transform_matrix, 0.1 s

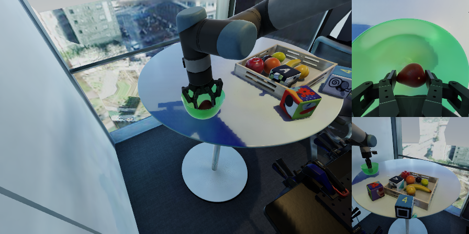R 536 270 48, -7 -12 -99, -38 -91 14, 47. Camera 150 525 463, 66 -24 -72, -42 -90 -9
matrix: 0.923 -0.378 -0.074 0.536 -0.385 -0.915 -0.124 0.270 -0.021 0.143 -0.990 0.048; gripper: 0.047

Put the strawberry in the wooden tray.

matrix: 0.915 -0.398 -0.071 0.539 -0.403 -0.907 -0.119 0.273 -0.017 0.137 -0.990 0.088; gripper: 0.008
